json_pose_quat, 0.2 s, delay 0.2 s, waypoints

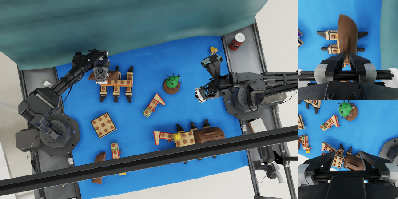R 23 -223 266, 6 30 -95, 24 -93 -28, 66. L 238 188 124, -4 2 -100, 98 -20 -5, 7. Camera -193 47 1399, 20 -3 -98, -18 -98 0
{"right": {"position": [0.023, -0.223, 0.266], "rotation": [0.148, -0.981, -0.114, -0.045], "gripper": 0.066}, "left": {"position": [0.238, 0.188, 0.124], "rotation": [0.020, -0.776, -0.631, 0.012], "gripper": 0.007}}

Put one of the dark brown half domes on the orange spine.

{"right": {"position": [0.024, -0.222, 0.266], "rotation": [0.151, -0.981, -0.112, -0.044]}, "left": {"position": [0.238, 0.186, 0.118], "rotation": [0.016, -0.780, -0.626, 0.012], "gripper": 0.000}}
